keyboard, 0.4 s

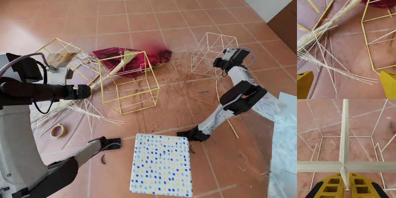R 586 519 549, 16 54 83, 98 1 -20, 3. L -341 387 187, -4 88 47, 100 2 6, 94. Camera 690, 3 93 36, 100 -3 0

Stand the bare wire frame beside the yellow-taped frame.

R> a1 r11 s4 j1 x3
